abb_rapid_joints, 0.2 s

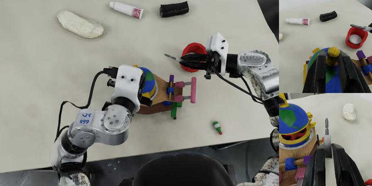R joints -66 -64 41 19 62 19 57, 368 -110 198, 37 87 -31, 91 -40 -3, 9. L joints -65 36 -13 -30 -109 63 76, 330 18 226, 85 -41 -35, -43 -90 1, 15. Camera 94 49 686, 37 -5 -93, -13 -99 0
T_ROB_R: MoveAbsJ [-66.1,-63.9,40.8,18.7,62.4,19.5,57.0], vmax, fine, tool0;
T_ROB_R: g_MoveTo 9.4;
T_ROB_L: MoveAbsJ [-64.7,35.6,-13.1,-29.5,-109.2,62.9,75.7], vmax, fine, tool0;
T_ROB_L: g_MoveTo 14.6;

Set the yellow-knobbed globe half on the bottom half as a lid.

T_ROB_R: MoveAbsJ [-67.6,-62.4,40.4,17.9,62.6,19.3,56.0], vmax, fine, tool0;
T_ROB_R: g_MoveTo 0.0;
T_ROB_L: MoveAbsJ [-65.3,37.0,-17.3,-29.5,-109.7,57.8,78.4], vmax, fine, tool0;
T_ROB_L: g_MoveTo 0.0;
